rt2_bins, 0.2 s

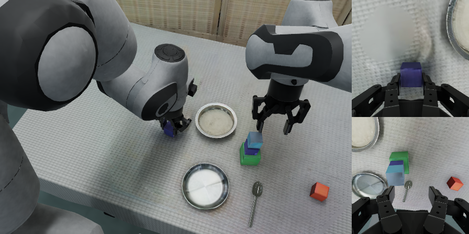R 445 -127 170, -32 -10 -94, 20 -98 3, 58. L 432 161 39, 0 1 -100, -18 -98 -1, 33. Camera -5 1 812, 52 17 -84, 32 -95 1

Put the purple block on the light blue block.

0 123 105 121 130 118 117 80 128 127 148 128 128 129 255
